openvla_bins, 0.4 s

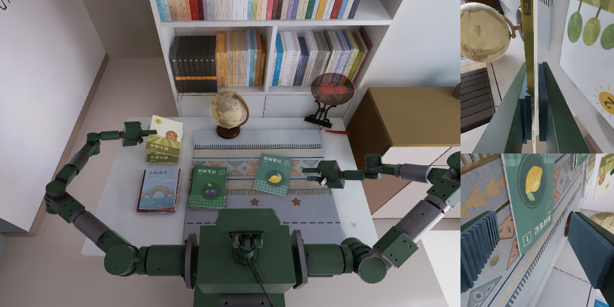R 367 100 1251, -77 4 63, -50 -64 -58, 56. L -396 -107 1366, 84 -11 53, -41 51 76, 4. Camera 1191, -1 -56 -83

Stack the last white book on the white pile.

128 128 128 128 128 128 162 121 146 155 127 129 129 127
